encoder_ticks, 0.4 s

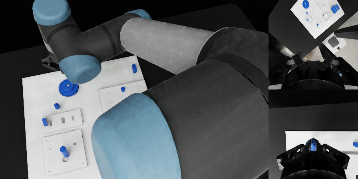R joints -166 -53 89 -136 -90 17, 663 53 69, 17 5 -98, -5 -100 -6, 14. L joints -205 -117 116 -88 -89 18, 326 249 324, 1 1 -100, -69 -73 -2, 85. Camera 149 6 757, 48 -16 -86, -30 -95 1
158,1442,3056,506,1028,2239,14,-286,711,3362,1046,1034,2257,85

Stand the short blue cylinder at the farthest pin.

159,1447,3059,498,1028,2239,0,-286,711,3362,1046,1034,2257,85
